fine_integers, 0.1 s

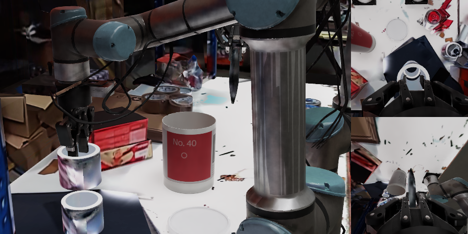R 256 -403 330, -8 64 -76, -99 -13 0, 25. L 520 127 204, -1 0 -100, 2 100 0, 45. Camera 6 1125 670, 26 -91 -33, -96 -27 0
25627,-40338,32963,-19442,17020,7131,2487,51982,12675,20443,-318,-31364,53,4525

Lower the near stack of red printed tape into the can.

25634,-40349,32968,-19442,17019,7135,11,48828,9112,22148,359,-31357,50,8477
